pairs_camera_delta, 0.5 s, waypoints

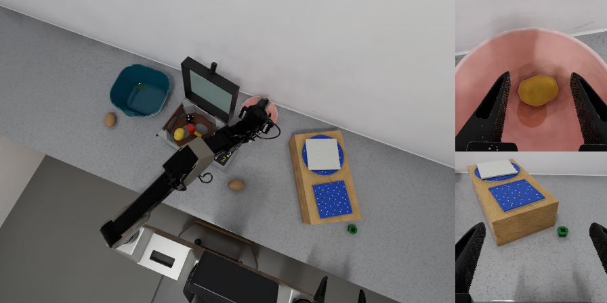R 318 375 630, 34 -88 34, 94 34 -8, 100. L 137 -157 896, 46 -56 69, 84 53 -13, 57. Camera 907, 0 -24 -97

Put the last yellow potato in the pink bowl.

L: position x=-15 y=+8 z=-55 rotation rx=+0.1 ry=+0.0 rz=-0.1 grip=+1
